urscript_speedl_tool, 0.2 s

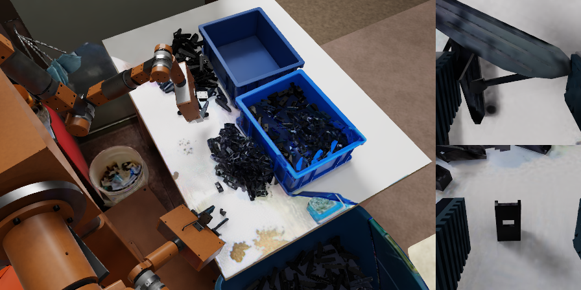R -5 940 332, 60 50 63, 73 -1 -69, 44. L -67 921 683, 26 96 4, 16 0 -99, 46. Camera 988, 0 86 52, 100 0 0

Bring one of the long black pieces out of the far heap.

speedl(in_tool([0.000, 0.000, 0.000, 0.00, 0.00, 0.00]), a=5) # right
rq_move(127) # right
speedl(in_tool([-0.032, 0.046, 0.010, -0.09, 0.03, 0.28]), a=5) # left
rq_move(169) # left
